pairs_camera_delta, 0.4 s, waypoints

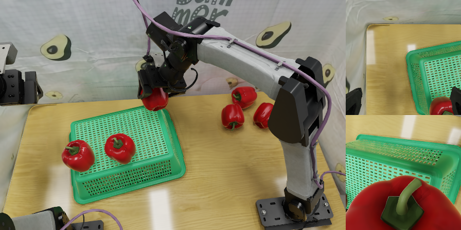R -56 -56 722, -48 50 72, 82 -4 57, 73. L -350 -46 582, -2 8 100, 100 -8 2, 89. Camera 773, 0 -52 -86

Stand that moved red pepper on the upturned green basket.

R: position x=-118 y=-23 z=-12 rotation rx=+18.7 ry=-34.0 rz=-5.7 grip=-5 | L: grip=+1
